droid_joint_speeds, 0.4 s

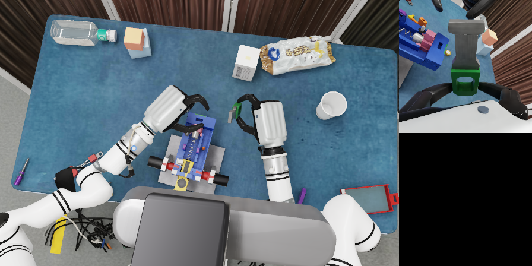R joints 56 -100 -4 -81 -52 93 8, 474 -86 187, 33 81 -48, 83 0 57, 31, tips -10 73 129, -9 127 135, -15 88 81, -33 87 76, -52 92 73. L joints -24 -107 -49 -87 -63 -28 161, 430 -1 226, 1 -89 -45, 87 -22 45, 33, tips -7 70 138, -6 126 145, 6 89 89, 23 90 84, 42 97 82. Camera 197 -20 1105, 21 3 -98, 13 -99 0

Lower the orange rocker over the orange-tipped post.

[0.12, 0.08, -0.12, 0.15, -0.09, -0.16, 0.00, 1.00, 0.000, 0.000, 0.000, 0.000, 0.000, 0.000, 0.000, 0.000, 0.000, 0.000, 0.000, 0.000, 0.000, 0.000, 0.000, -0.05, 0.42, 0.23, 0.10, 0.10, -0.11, -0.44, 0.62, 0.000, 0.000, 0.000, 0.000, 0.000, 0.000, 0.000, 0.000, 0.000, 0.000, 0.000, 0.000, 0.000, 0.000, 0.000]
